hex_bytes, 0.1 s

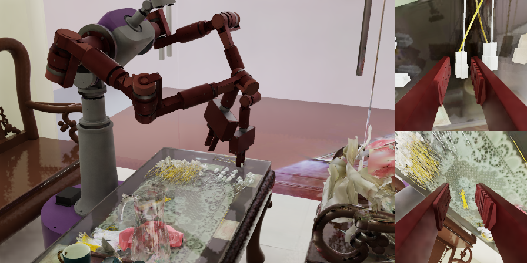R 46 636 1593, -31 94 16, 37 27 -89, 28. L 193 849 1908, -4 100 3, 55 0 84, 22. Camera 866, 0 34 94, 100 0 0

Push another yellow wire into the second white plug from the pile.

800800800800800800B3F81D8007B5802807801C80
